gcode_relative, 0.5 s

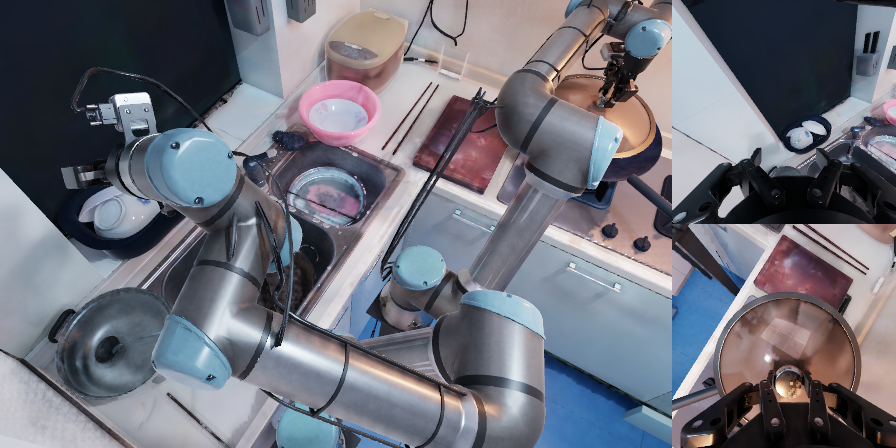R -180 -933 488, 4 -6 -100, 56 -83 7, 48. L 393 127 813, 81 -6 -59, -33 -87 -36, 88. Camera -127 299 1315, 32 -46 -83, -82 -57 0

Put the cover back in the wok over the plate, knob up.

T1 G91 G1 X-14.6 Y-7.6 Z-31.4 A0.0 B0.0 C0.0 S7.9
